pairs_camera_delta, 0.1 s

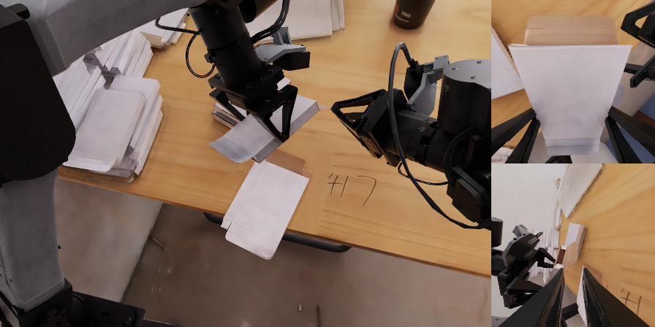R 148 -74 516, -57 -37 73, 59 45 68, 28. L 27 -60 530, 36 70 62, 56 36 -74, 86. Camera 558, -10 -46 -88

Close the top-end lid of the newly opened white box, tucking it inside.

R: position x=+2 y=+0 z=+1 rotation rx=-18.1 ry=-11.6 rz=+23.1 grip=-1 | L: position x=+0 y=+0 z=+0 grip=-3
